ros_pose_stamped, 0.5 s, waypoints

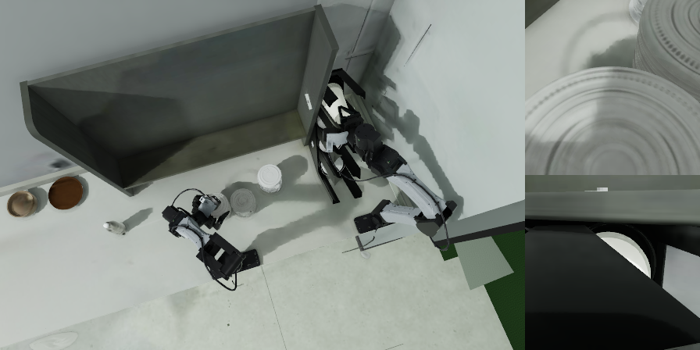R 344 -192 371, 93 9 -35, 35 0 93, 60. L 233 308 92, 41 -70 -58, -85 -52 3, 98. Camera -95 214 1509, 27 -8 -96, -29 -96 -1
right_pose: {position: {x: 0.3441, y: -0.1919, z: 0.3708}, orientation: {x: 0.562, y: 0.601, z: 0.427, w: 0.376}}
right_gripper: {position: 0.0601}
left_pose: {position: {x: 0.2335, y: 0.3083, z: 0.0922}, orientation: {x: 0.777, y: -0.429, z: 0.396, w: 0.235}}
left_gripper: {position: 0.0982}

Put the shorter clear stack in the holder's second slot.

right_pose: {position: {x: 0.3295, y: -0.1910, z: 0.4037}, orientation: {x: 0.586, y: 0.610, z: 0.400, w: 0.351}}
right_gripper: {position: 0.0547}
left_gripper: {position: 0.0818}
